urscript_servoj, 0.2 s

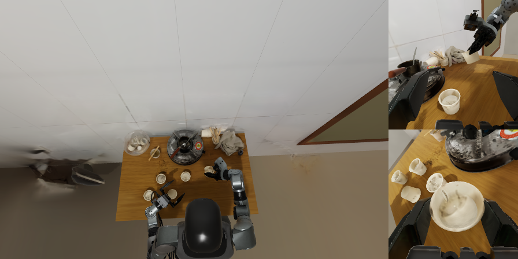R joints -38 -11 -2 -2 -5 66 66, 299 -41 109, 28 78 -56, 64 -59 -50, 52. L joints 11 21 8 4 -25 -36 -63, 204 125 145, 64 -76 9, -75 -64 -17, 81. Camera 63 34 1166, 42 0 -91, -1 -100 -1
servoj([-0.6632, -0.1980, -0.0335, -0.0284, -0.0817, 1.1588, 1.1549]) # right
rq_move(94) # right
servoj([0.1853, 0.3666, 0.1445, 0.0635, -0.4362, -0.6342, -1.1047]) # left
rq_move(2) # left

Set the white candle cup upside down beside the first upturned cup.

servoj([-0.7079, -0.1721, -0.0831, 0.0200, -0.0060, 1.2534, 1.2372]) # right
rq_move(170) # right
servoj([0.1346, 0.3185, 0.1248, 0.1095, -0.4923, -0.7138, -1.1621]) # left
rq_move(0) # left
